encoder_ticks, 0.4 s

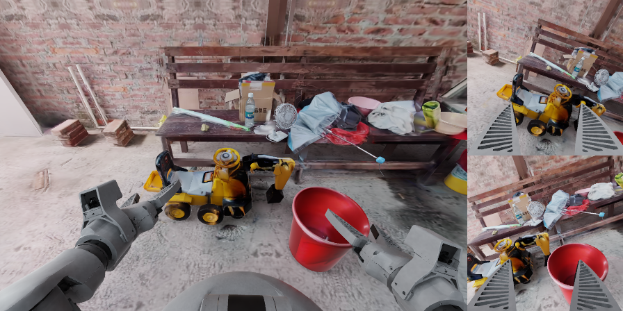R joints -121 18 13 -166 18 -30 12, 346 -278 622, 92 -2 -38, -13 -95 -28, 119. L joints 108 21 -19 -167 -58 31 33, 407 252 662, 92 -1 -38, 12 -94 31, 119. Base. Camera 42 28 1059, 80 2 -60, 2 -100 0
669,2248,2198,154,2254,1702,2186,119,3277,2283,1827,149,1385,2398,2421,119,0,0,2048

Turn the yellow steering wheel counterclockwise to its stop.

669,2248,2198,154,2254,1702,2186,119,3277,2283,1827,149,1385,2398,2421,119,20,4,2055
